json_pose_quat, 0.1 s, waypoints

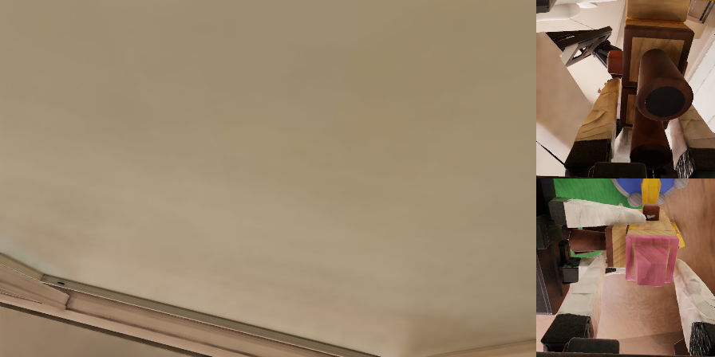R 161 102 214, 0 6 -100, -44 -90 -5, 49. L 175 105 189, -42 -90 -6, 89 -40 -22, 31. Camera 521 97 952, -45 -9 -89, -19 98 0
{"right": {"position": [0.161, 0.102, 0.214], "rotation": [0.028, -0.974, 0.225, 0.007], "gripper": 0.049}, "left": {"position": [0.175, 0.105, 0.189], "rotation": [0.302, 0.569, 0.456, -0.614], "gripper": 0.031}}

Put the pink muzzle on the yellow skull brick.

{"right": {"position": [0.161, 0.103, 0.212], "rotation": [0.029, -0.973, 0.229, 0.011]}, "left": {"position": [0.174, 0.106, 0.187], "rotation": [0.299, 0.571, 0.458, -0.612], "gripper": 0.000}}
